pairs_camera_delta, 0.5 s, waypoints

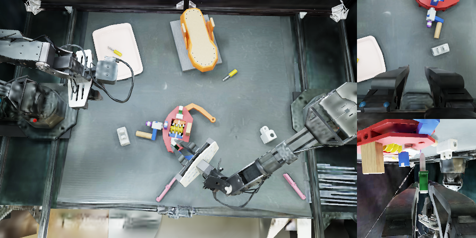R -12 77 842, -65 -43 62, -67 71 -22, 11. L -219 -75 789, 31 27 91, -2 96 -28, 24. Camera 937, 1 -28 -96

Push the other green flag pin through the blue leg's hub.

R: position x=-1 y=+4 z=+16 rotation rx=+0.2 ry=+0.4 rz=-0.1 grip=-11 | L: position x=+0 y=+0 z=+0 rotation rx=+0.0 ry=-0.1 rz=+0.0 grip=+1
